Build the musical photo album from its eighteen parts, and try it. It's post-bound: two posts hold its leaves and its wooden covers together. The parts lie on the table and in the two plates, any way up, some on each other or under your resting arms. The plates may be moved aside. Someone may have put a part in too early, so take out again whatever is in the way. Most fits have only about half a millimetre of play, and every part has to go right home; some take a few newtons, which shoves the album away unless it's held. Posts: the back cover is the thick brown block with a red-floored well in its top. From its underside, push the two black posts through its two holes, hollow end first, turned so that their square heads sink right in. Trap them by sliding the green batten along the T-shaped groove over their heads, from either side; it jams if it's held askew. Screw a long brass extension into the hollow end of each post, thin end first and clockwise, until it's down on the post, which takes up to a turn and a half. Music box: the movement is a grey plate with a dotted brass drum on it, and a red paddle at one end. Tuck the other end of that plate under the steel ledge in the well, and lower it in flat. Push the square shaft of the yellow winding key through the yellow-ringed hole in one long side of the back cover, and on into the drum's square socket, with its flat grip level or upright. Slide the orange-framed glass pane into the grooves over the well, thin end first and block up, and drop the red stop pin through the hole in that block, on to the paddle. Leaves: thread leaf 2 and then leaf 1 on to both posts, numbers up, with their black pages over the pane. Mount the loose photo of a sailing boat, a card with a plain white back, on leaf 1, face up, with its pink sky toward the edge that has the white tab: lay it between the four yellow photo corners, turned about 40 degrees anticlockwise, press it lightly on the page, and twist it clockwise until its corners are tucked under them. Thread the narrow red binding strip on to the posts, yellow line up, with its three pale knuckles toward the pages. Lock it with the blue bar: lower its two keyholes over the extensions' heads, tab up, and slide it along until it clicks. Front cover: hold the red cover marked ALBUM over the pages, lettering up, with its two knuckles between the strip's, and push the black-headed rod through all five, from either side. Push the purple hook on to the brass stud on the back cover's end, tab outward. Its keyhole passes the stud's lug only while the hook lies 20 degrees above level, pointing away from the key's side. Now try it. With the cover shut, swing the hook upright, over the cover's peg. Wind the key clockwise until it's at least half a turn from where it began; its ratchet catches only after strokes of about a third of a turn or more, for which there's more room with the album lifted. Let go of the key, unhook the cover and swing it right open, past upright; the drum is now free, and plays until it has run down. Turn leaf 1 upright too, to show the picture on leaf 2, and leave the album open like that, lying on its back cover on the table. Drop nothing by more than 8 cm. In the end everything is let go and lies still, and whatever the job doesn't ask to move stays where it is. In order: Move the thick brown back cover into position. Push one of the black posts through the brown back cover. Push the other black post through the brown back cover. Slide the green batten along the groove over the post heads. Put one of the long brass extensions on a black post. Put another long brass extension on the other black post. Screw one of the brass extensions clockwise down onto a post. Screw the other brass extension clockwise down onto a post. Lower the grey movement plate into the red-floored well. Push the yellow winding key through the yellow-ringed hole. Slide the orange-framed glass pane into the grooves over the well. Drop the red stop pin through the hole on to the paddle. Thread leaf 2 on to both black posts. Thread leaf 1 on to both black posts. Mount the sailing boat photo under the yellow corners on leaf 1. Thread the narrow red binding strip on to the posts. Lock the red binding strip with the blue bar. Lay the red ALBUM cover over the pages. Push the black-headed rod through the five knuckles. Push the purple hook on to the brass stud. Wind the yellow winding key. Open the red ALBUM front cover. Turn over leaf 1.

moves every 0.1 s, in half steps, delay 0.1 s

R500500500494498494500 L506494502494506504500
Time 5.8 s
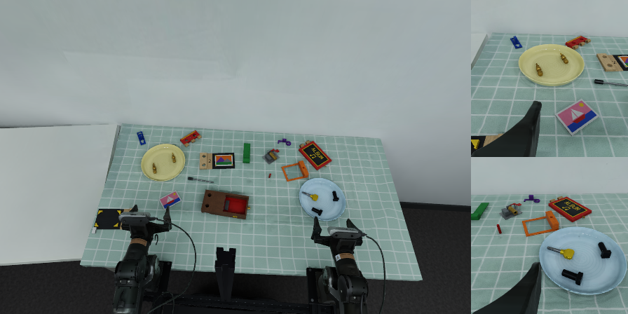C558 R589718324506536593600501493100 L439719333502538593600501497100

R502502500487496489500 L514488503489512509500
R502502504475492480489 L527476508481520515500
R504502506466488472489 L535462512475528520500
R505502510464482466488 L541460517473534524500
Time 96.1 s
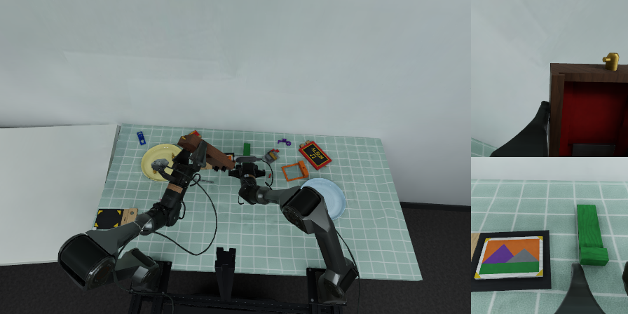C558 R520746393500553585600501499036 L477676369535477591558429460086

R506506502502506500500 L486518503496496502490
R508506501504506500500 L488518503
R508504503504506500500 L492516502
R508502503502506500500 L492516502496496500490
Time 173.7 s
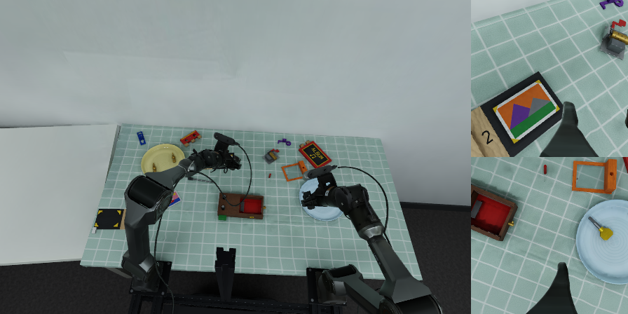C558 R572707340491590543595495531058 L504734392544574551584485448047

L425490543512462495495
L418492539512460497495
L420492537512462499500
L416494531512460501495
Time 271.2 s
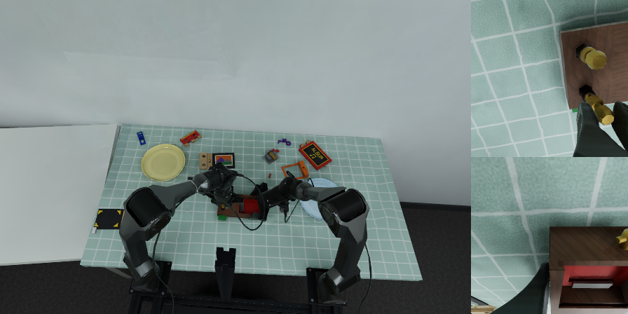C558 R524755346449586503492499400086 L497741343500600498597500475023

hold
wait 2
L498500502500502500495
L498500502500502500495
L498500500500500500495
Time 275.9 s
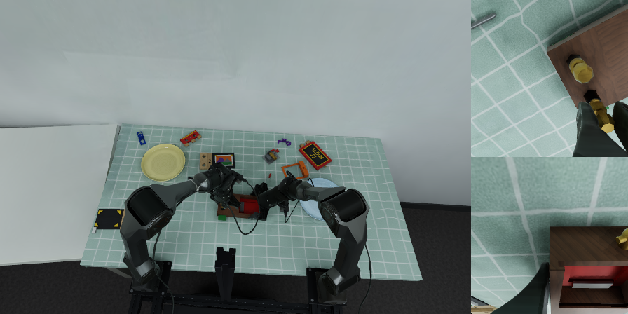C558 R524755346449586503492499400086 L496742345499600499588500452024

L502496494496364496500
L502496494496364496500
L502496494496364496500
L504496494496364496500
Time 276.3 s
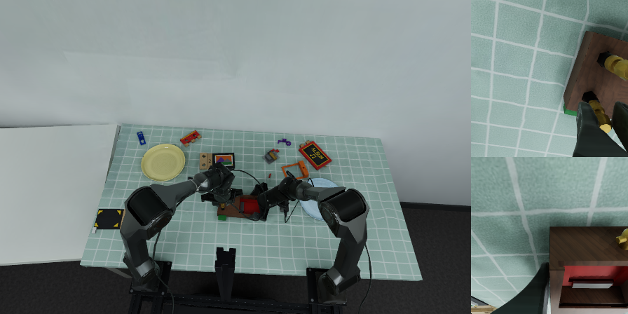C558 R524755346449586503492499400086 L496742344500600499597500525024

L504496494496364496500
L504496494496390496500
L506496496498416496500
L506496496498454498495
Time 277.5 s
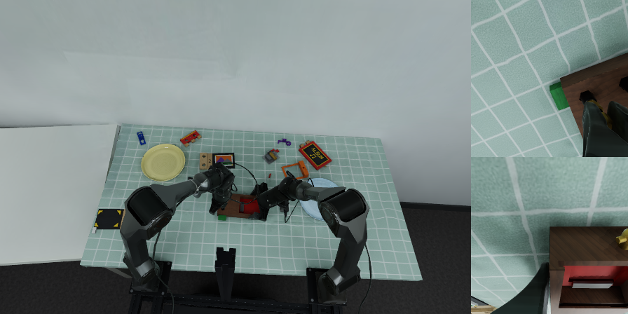C558 R524755346449586503492499400086 L496742344501600500547500588014

L506496496498498498508
L506496496500542500500
L506496498500584500500
L508496498502620500500
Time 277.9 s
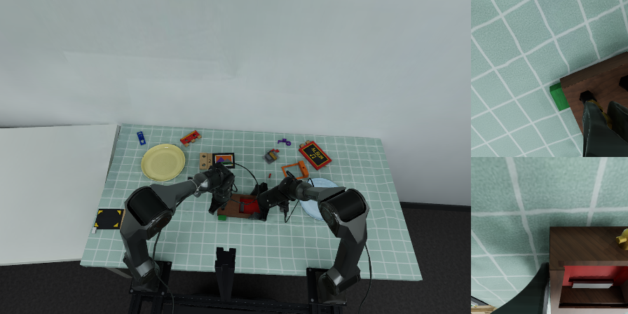C558 R524755346449586503492499400086 L496742344501600500556500583014

L508496498502630500500
L506496496502634502500
L504496496502634502500
L504496496500634502500
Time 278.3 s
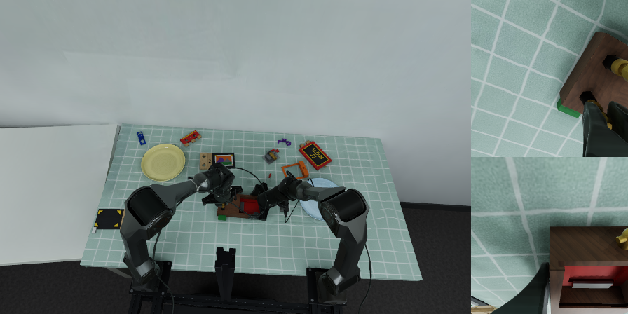C558 R524755346449586503492499400086 L496742345501600499596499527014

L502496494500634502500
L500496494500634502500
L500498494500634504500
L500498494502634504500
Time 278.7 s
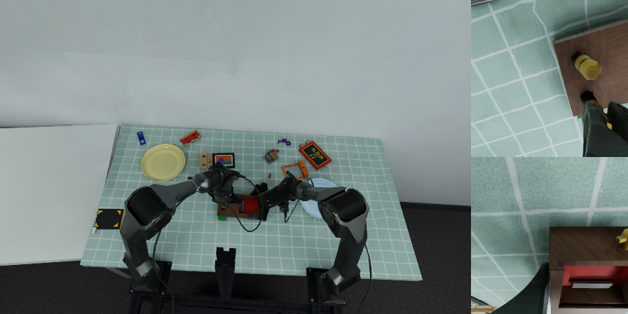C558 R524755346449586503492499400086 L497742345500600499588499453014

L498496496502634504500
L496496496502634504500
L496496496502634504500
L496496496502634504500
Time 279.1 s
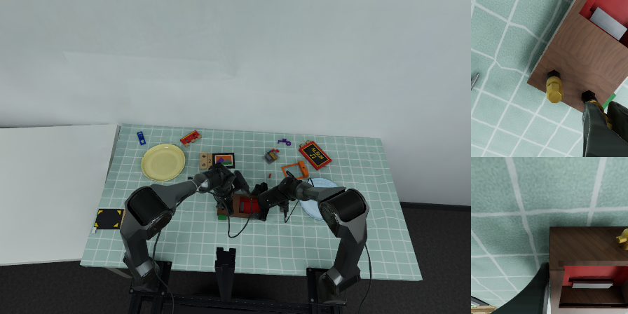C558 R524755346449586503492499400086 L498742345500600500533500406014

L496496498502634504500
L498496498500592504500
L498496498500548502500
L498496500500516502500
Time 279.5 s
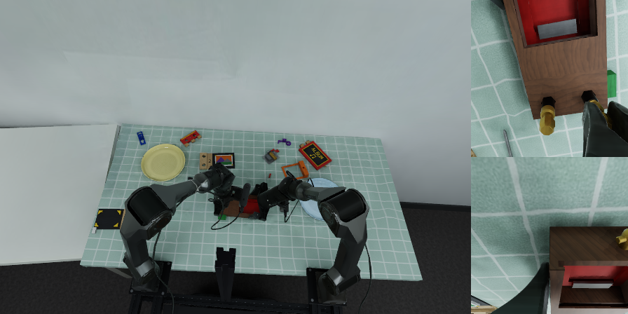C558 R524755346450586504491499400086 L498742344500600501470501405014

L498496500
L498496500
L498496500
L496496500
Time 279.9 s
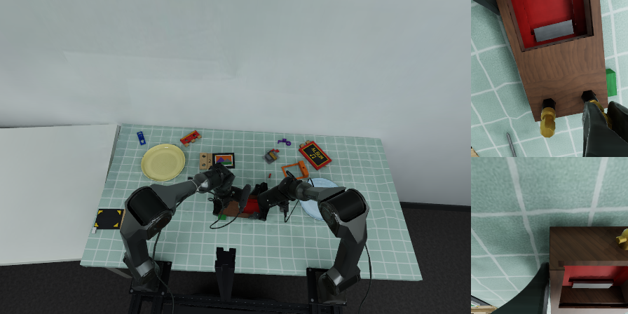C558 R524755346450586504491499400086 L498742344500600501467501406014

L496496500
L498496500
L498496500
L498496500
L498496500
L498496500
L498496500500542502500
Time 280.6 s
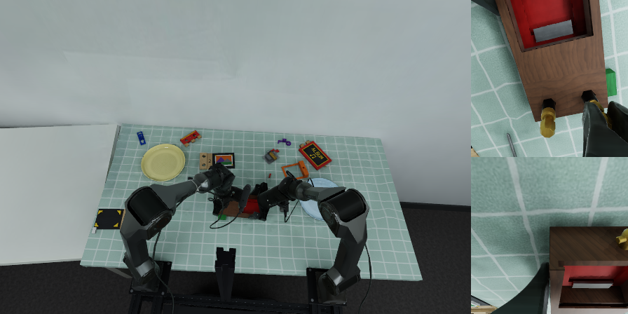C558 R524755346450586504491499400086 L498742344500600501466500406014

L498498500502586502500
L498498500502618502500
L498500502502630502500
L498500502502606502500
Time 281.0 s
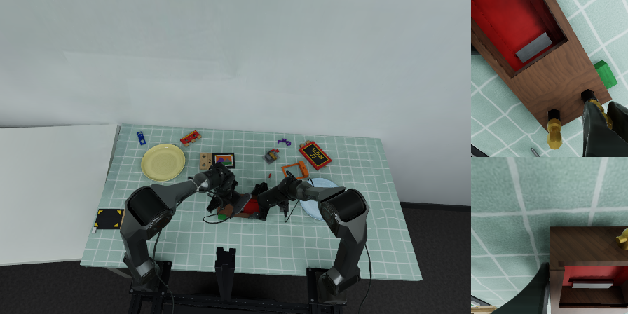C558 R524755346450586504491499400086 L498741344499600501428500430014

L500500504502582500500
L502500504502544500514
L502500504502520500510
L502500504
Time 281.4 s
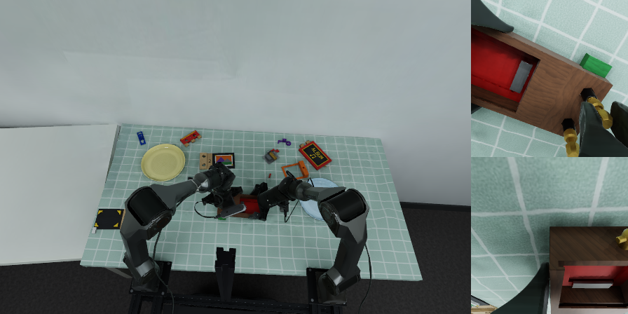C558 R524755346449586503492499400086 L497741344499600502405500468022

L504500500
L506500500
L506500500
L506500500498456496500
L504502498498412496500
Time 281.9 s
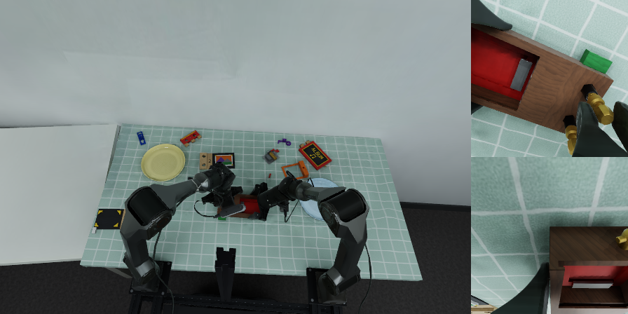C558 R524755346449586503492499400086 L497741344499600502405500468024

L504502498498378494500
L504502498498366494500
L504502498498362494500
L502502498498362494500
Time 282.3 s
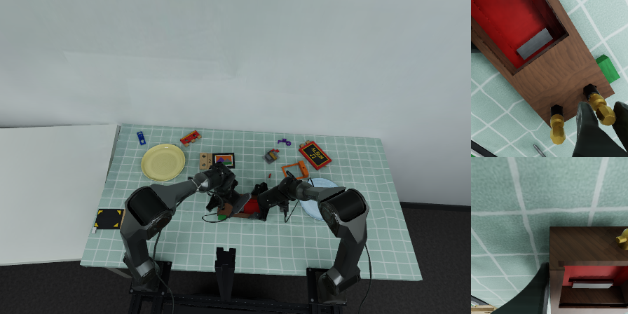C558 R524755346449586503492499400086 L497741345498600502441500420024

L502502498496362494500
L502502496496362494500
L502502496496362494500
L504502494496362494500
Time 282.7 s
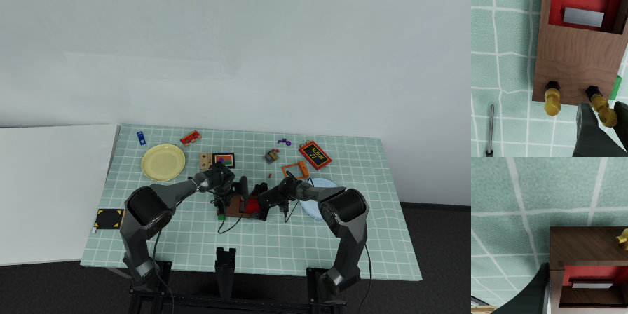C558 R524755346449586503492499400086 L497741345498600501511501401024

L504502494496362494500
L503502492496360494500
L503502492496360494500
L503502492496360494500
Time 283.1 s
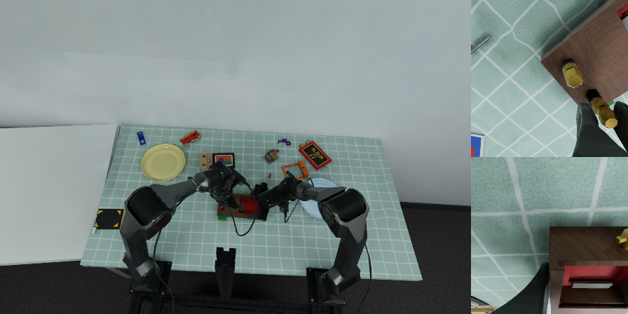C558 R524755346449586503492499400086 L496741345498600500576501435024

L503502492496362494500
L503502492496362494500
L505502492496362494500
L505502492496362494500
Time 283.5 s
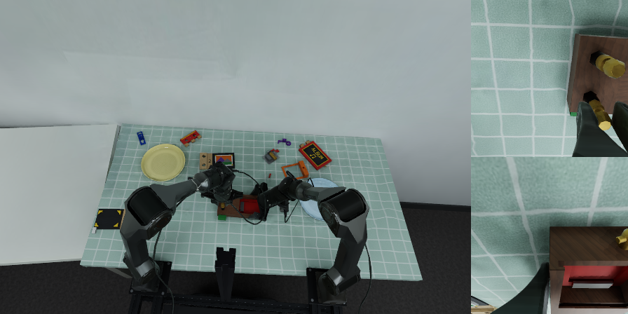C558 R524755346449586503492499400086 L496741345499600500600501505024

L507502492498362494500
L507502492498362492500
L507502492498388494500
L510502493498416494500
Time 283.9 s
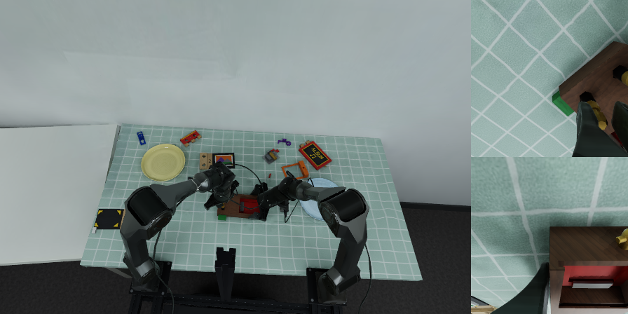C558 R524755346449586503492499400086 L496741345500600500569500572024

L510502493498452494495
L510502493498476494495
L510502493500490496495
L510502493500494496495
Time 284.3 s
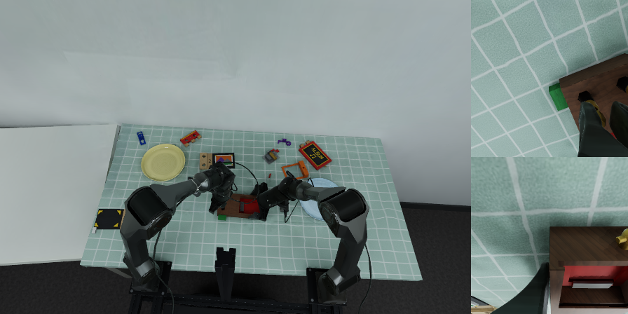C558 R524755346449586503492499400086 L496741344500600500548500587019

L510502493500496496495
L510502493498496496495
L510502493498496496495
L512502495500496494495
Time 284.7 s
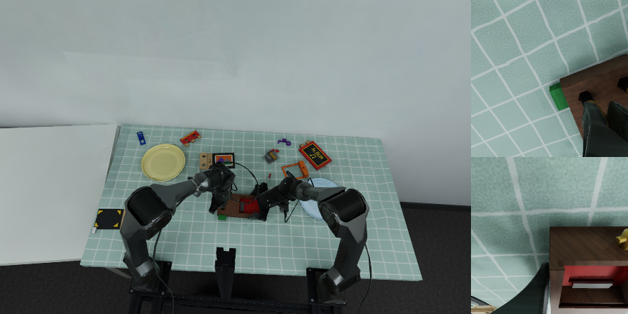C558 R524755346449586503492499400086 L495741344500600500548500588014

L510502495500496496495
L510502495500496496495
L510502495500540496508
L512502495500584496500
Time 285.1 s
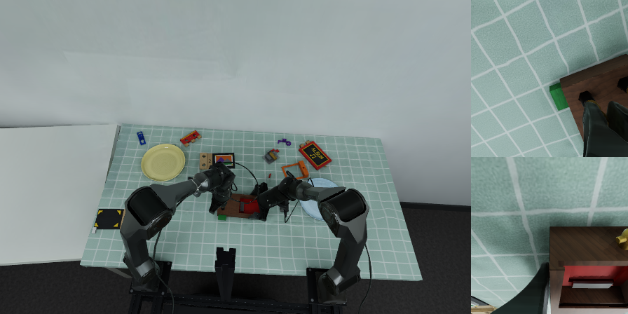C558 R524755346449586503492499400086 L495741344500600500549500587013

L512502493500618498500
L510502493500630498500
L508502494500632498500
L505502492500632500500
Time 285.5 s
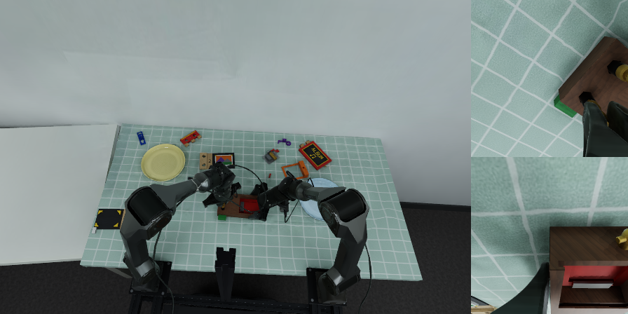C558 R524755346449586503492499400086 L496741345500600500590500543013

L505502492500632500500
L503502492500630500500
L501502492500632500500
L501502492500632502500
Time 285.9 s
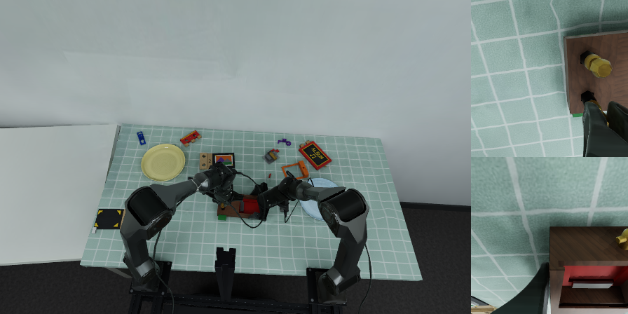C558 R524755346449586503492499400086 L497741345500600500595500470013

L500502492500632502500
L500502492500632502500
L498502492500632502500
L498502492500632502500
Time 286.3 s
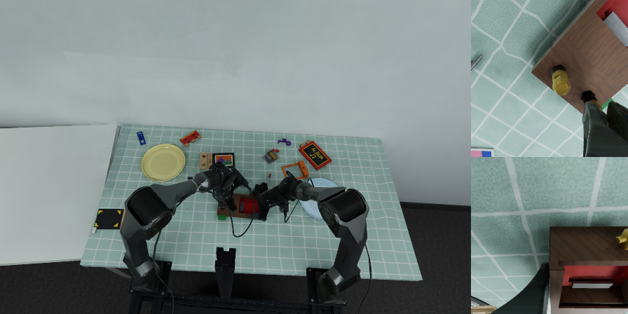C558 R524755346449586503491499400086 L498741345499600500549500413013

L498502494500632502500
L496502494500632502500
L496502496502632502500
L498502498502632502500
